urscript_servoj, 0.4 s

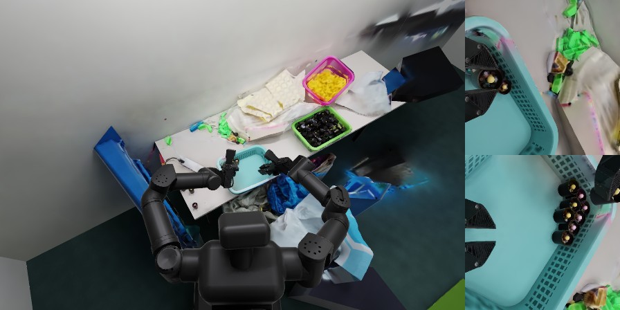R joints -61 -42 75 -74 -41 29 35, 586 -144 71, 28 55 -79, 90 -45 1, 17. L joints 92 154 64 -95 118 -2 51, 592 32 137, 71 -12 -69, -17 -99 0, 26. Camera -103 25 1388, 51 0 -86, 1 -100 0
servoj([-1.0624, -0.7363, 1.3131, -1.2855, -0.7116, 0.5002, 0.6187]) # right
rq_move(216) # right
servoj([1.6128, 2.6811, 1.1181, -1.6514, 2.0614, -0.0363, 0.8919]) # left
rq_move(193) # left

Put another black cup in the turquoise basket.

servoj([-1.0622, -0.7344, 1.3134, -1.2837, -0.7128, 0.4982, 0.6232]) # right
servoj([1.6399, 2.8185, 1.1205, -1.4906, 2.0673, 0.0065, 0.8088]) # left
rq_move(209) # left
